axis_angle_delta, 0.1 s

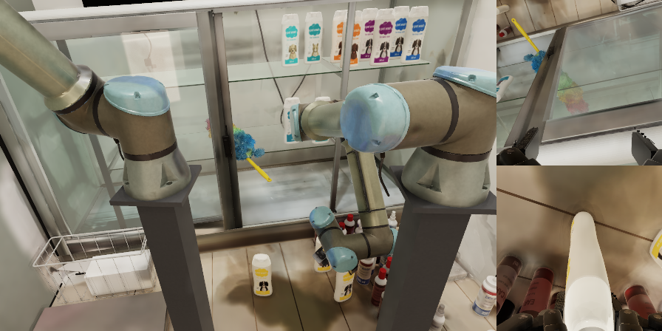R 261 -210 161, 22 -37 -90, 86 52 0, 40. L 374 364 1096, 46 0 -89, 1 100 1, 88. Camera -566 2 1048, 86 14 -48, 12 -99 -6

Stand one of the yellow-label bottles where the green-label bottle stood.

right position: 0.1 0.0 0.2; gripper: 3.1
